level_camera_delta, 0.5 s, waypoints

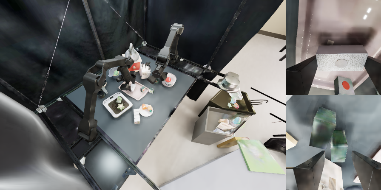R 79 638 662, -33 93 18, -50 -1 -87, 42. L -84 647 578, 25 97 -8, 32 -1 95, 66. Camera 676, 0 79 61, 100 -1 0

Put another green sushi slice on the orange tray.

R500505502500499500470 L500506500500500500515
